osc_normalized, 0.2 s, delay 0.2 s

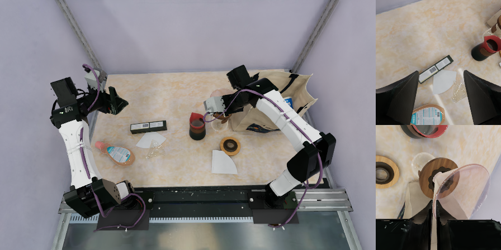R 332 -121 223, 28 42 -86, 88 24 40, 5. L 317 310 321, 77 -50 -41, -47 -87 17, 70. Camera -172 16 942, 51 4 -86, 0 -100 -4

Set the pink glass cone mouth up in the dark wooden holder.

[-0.001, 0.002, -0.013, -0.002, -0.003, -0.002, 1.00, 0.000, 0.000, 0.000, 0.000, 0.000, 0.000, -0.60]
